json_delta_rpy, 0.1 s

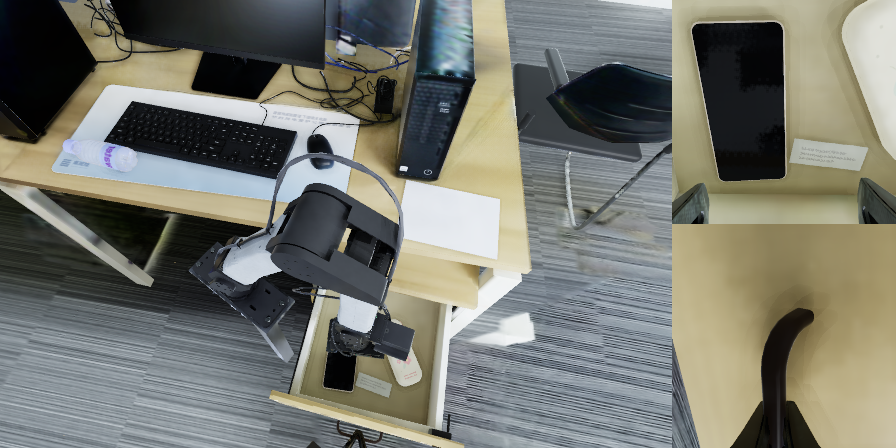R -71 -34 -219, 77 33 -54, 50 22 84, 9. L 74 76 -154, 4 -2 -100, 49 -87 3, 73. Camera -87 10 683, 40 30 -87, 60 -80 0

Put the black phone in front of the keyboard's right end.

{"right": {"grip": 0.00}, "left": {"position": {"x": -0.1, "y": 0.3, "z": -1.5}, "grip": 1.00}}
